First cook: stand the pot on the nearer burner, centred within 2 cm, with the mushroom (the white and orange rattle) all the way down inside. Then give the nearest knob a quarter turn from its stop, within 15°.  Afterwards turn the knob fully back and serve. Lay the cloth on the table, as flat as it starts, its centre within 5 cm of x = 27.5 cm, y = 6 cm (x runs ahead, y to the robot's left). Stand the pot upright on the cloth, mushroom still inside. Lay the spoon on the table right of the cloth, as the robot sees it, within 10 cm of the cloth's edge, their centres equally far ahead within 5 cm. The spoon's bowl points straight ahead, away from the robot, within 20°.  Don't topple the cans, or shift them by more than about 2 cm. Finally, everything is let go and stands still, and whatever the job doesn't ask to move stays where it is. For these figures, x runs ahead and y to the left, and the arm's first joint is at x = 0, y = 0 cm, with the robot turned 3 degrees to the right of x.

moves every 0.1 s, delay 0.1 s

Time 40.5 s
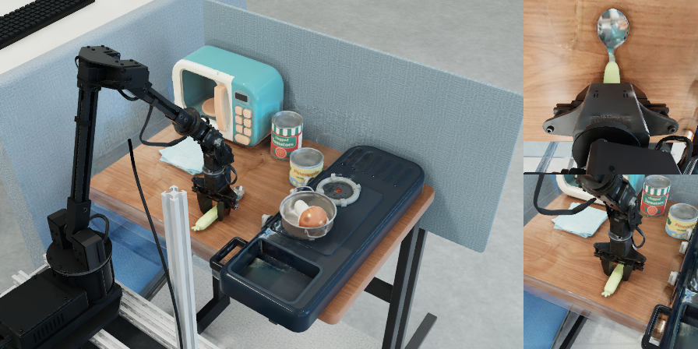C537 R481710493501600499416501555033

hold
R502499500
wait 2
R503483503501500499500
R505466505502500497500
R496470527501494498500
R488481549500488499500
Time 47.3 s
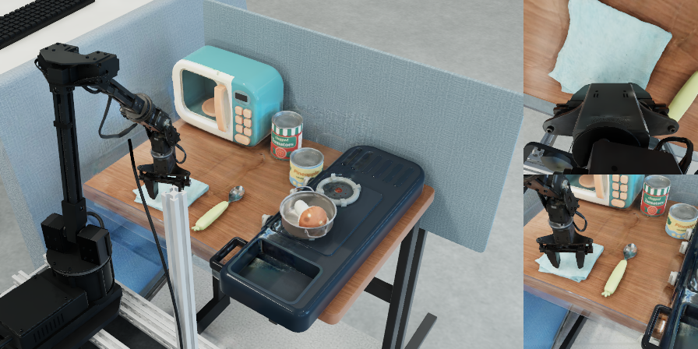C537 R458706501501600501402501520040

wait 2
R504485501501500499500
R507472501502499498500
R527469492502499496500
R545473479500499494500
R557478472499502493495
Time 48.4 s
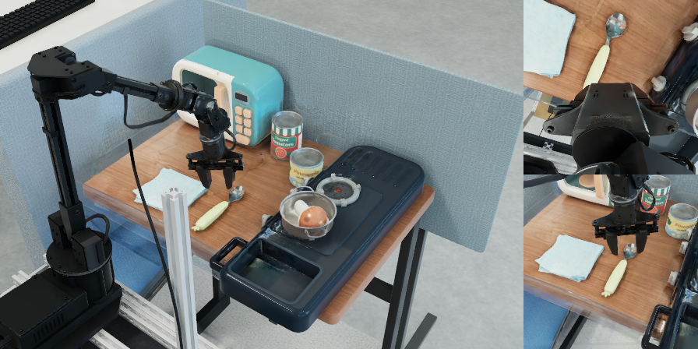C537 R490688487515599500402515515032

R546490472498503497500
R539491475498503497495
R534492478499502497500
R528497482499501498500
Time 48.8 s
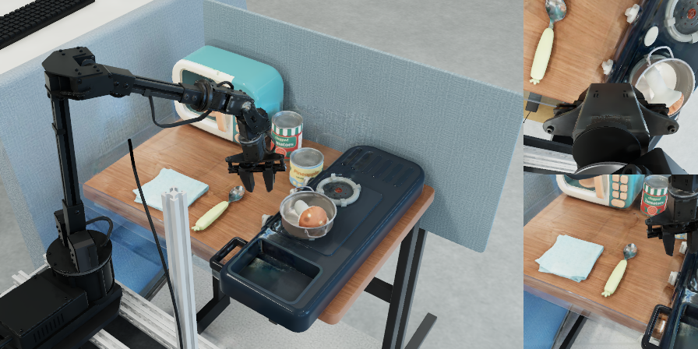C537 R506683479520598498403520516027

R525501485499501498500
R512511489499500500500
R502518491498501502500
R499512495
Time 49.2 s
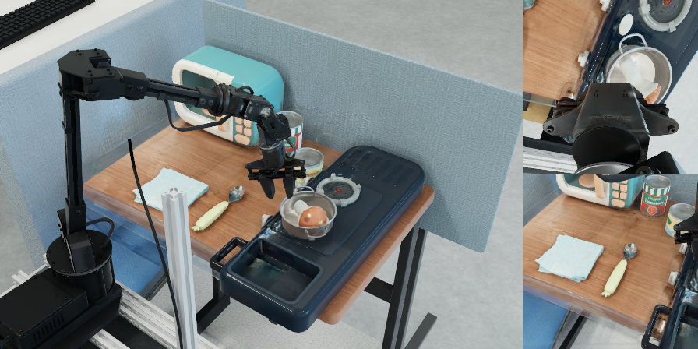C537 R512684475520598496404521516027

R499505498500500500500
hold
R500502498
R500502498
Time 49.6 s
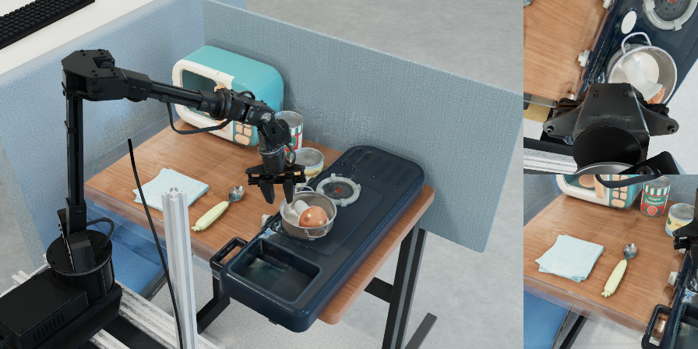C537 R511686474520598496403520516027

R500502499
R500503499
R500502499
R500502499
R500502499
R500502499
R500502499
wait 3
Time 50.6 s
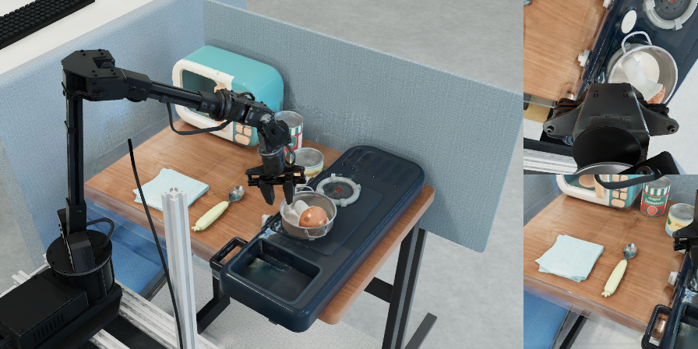C537 R511686474520598496403520516027

hold
R500510501
R500518502500500501500
R500519500
R502517499
R502513500
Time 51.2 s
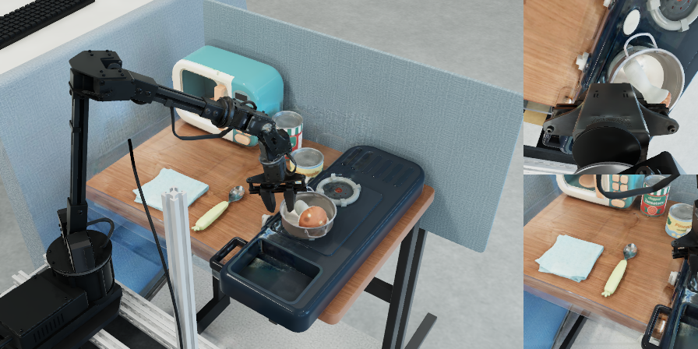C537 R512691474520598496403521516027

R501511499
R501505499499500500473
R501501500499500500473
R501499501500500500487
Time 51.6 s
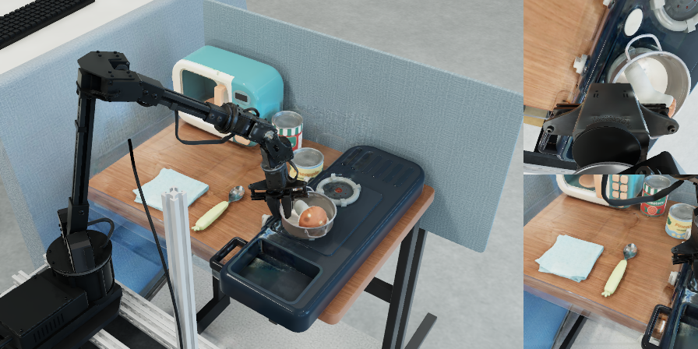C537 R513693474521598496404521516008

R499501501500500501492
R499501501500500501492
R500501500500500501492
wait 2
R499482505501500499492
R497463508502499497492
R473477516501499498492
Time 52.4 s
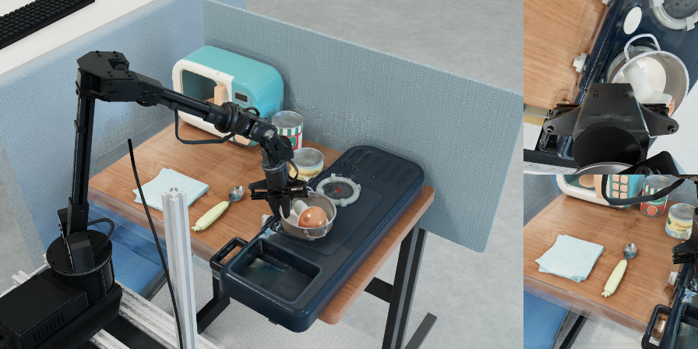C537 R512691474519598495403519517008

R452494524500499498492
R440508531499497501492
R446508535500495500492
R449505536501495499492
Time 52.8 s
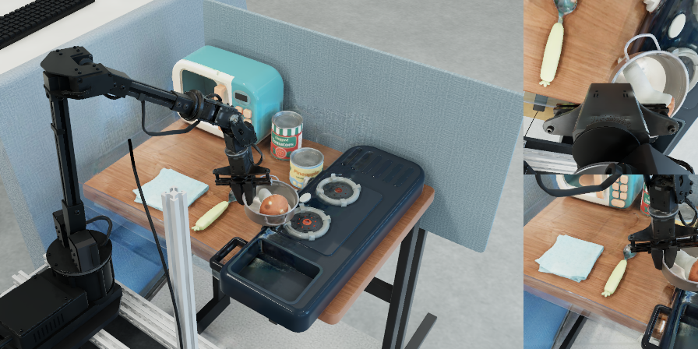C537 R492691483518598495404519521008

R448505536501495498492
R448507536500495499492
R447509536499495500492
R449508535499494499492
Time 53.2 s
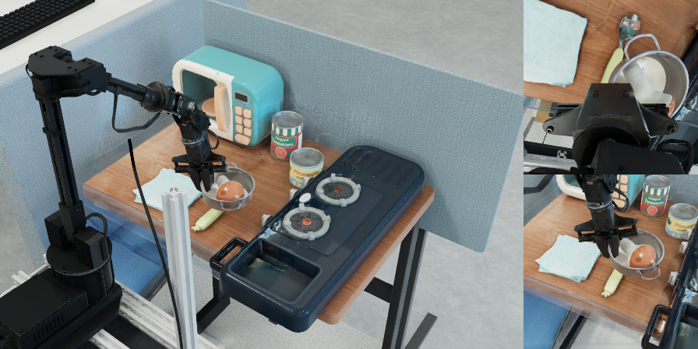C537 R473694496519598496405520522008

R451506534500494499492
R455506530499495500492
R460505527500495500492
R467507521500496499492
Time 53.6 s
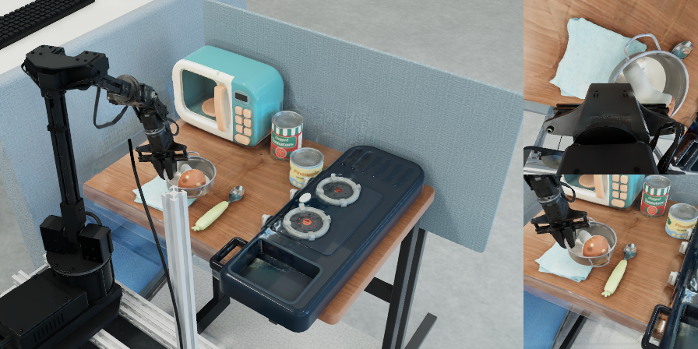C537 R456697507519598497404519520008

R473508517501496499492
R483512508499497500492
R490514501
R496508500
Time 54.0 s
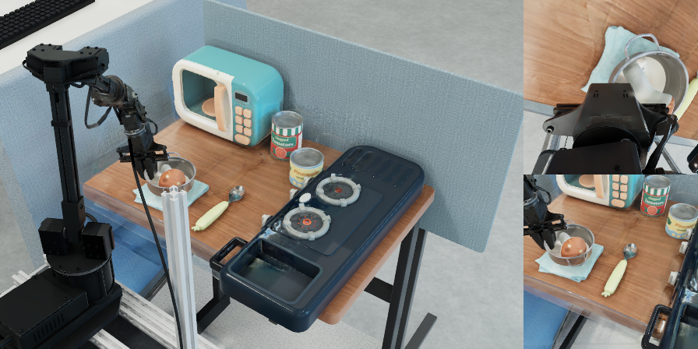C537 R449702510519598496404519518008

R499500502
hold
R499499501
hold
R499499501
R499499501
R499499501
hold
R499499501
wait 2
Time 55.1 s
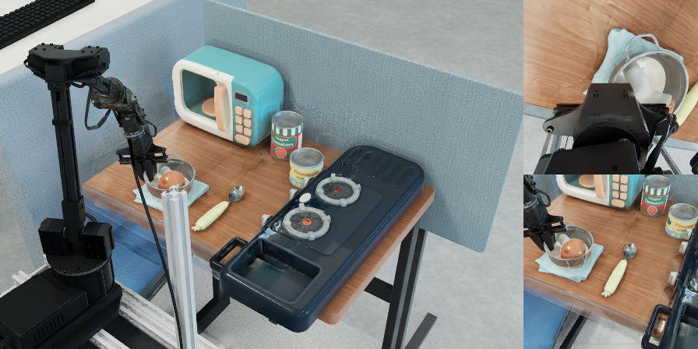C537 R449702511519598497404520518008

hold
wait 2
R500505501
R500511501
R499513500
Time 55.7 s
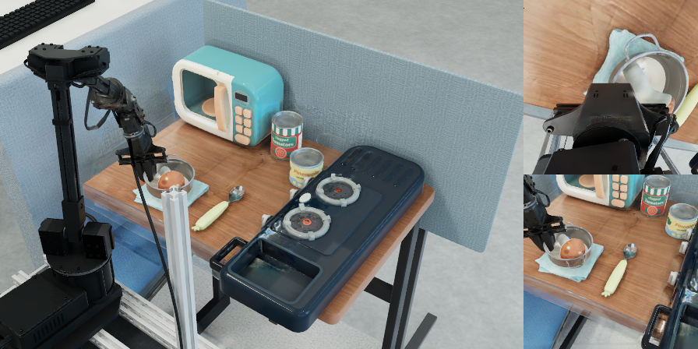C537 R449704511520598497403520517008

R499512498
R500507499499500500514
R500503500500501500514
R500501500500501500511
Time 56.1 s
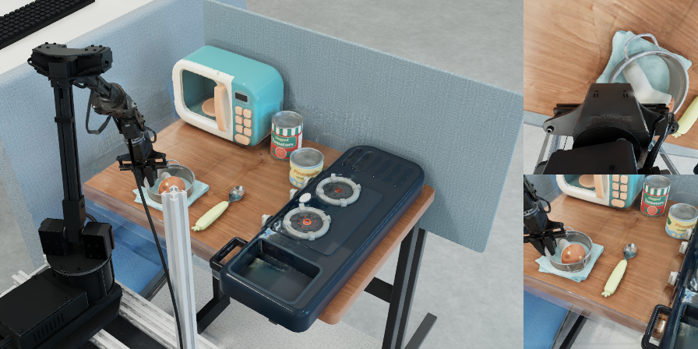C537 R449706511520598497403520517015

hold
hold
hold
hold
R499484504502501503508
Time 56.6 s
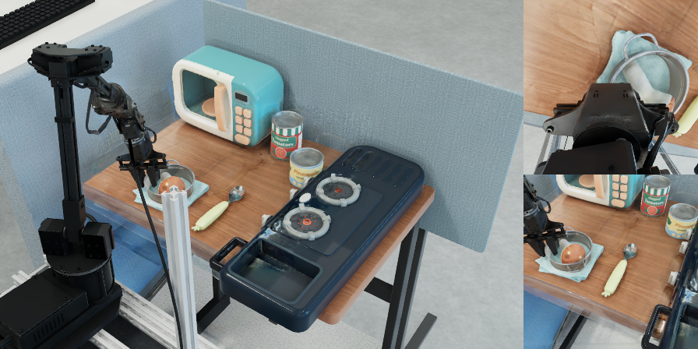C537 R449706511520598497404520517021

R497468506504501506508
R498459506506501508515
R499456505506501509511
R502463502504502508513
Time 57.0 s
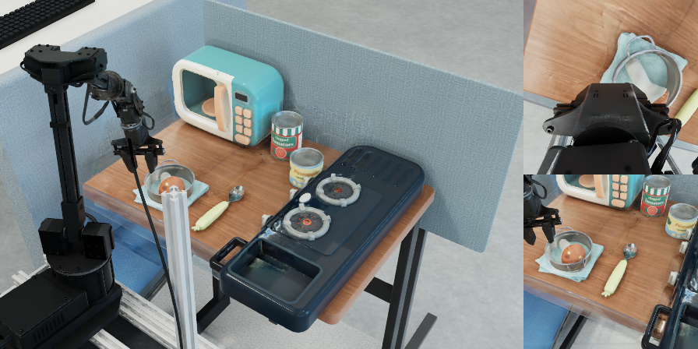C537 R446696512511599499402511516035

R502470501503502507508
R501479500501501506508
R502483500501501504505
R502492499
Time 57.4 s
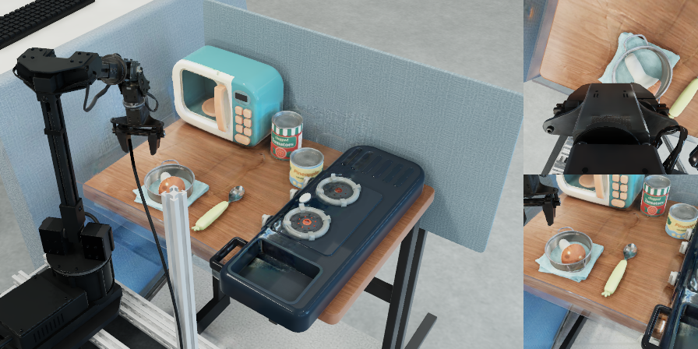C537 R446686512502600501401502517049

R500498499500501502500
hold
hold
hold
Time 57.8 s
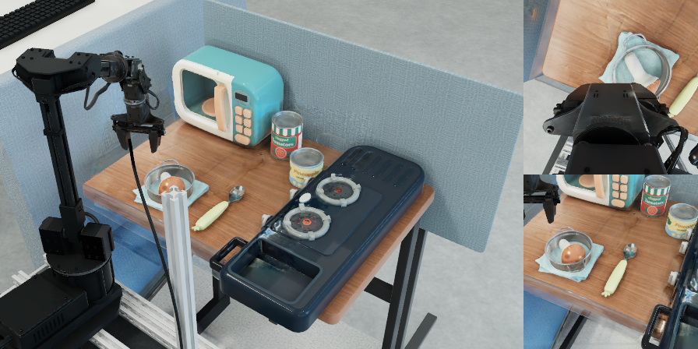C537 R446686512502600501401502517049

R501499499
hold
hold
hold
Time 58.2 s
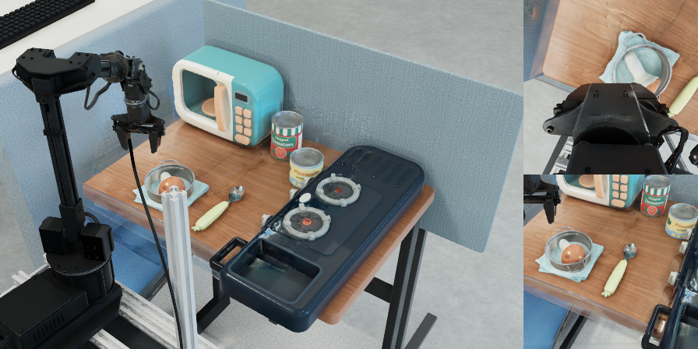C537 R446686512501600501401501517049

hold
hold
hold
hold
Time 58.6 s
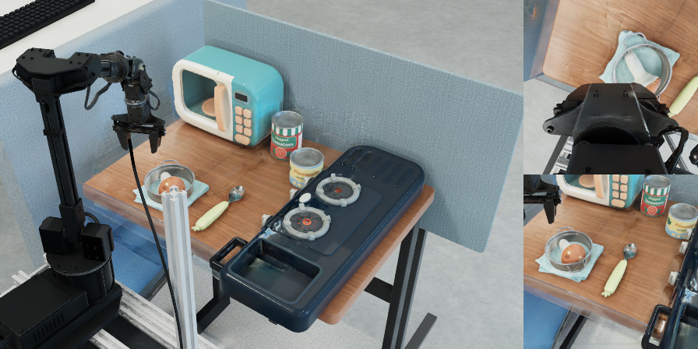C537 R447686512501600501402501517049

hold
hold
hold
hold
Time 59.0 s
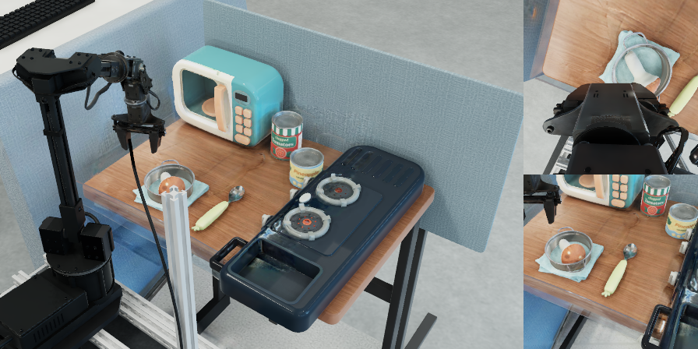C537 R447685512501600501402501517049

hold
hold
hold
hold
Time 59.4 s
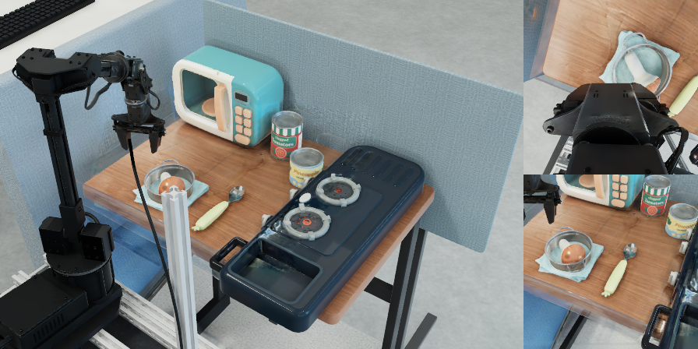C537 R447685512501600501402500517049

done
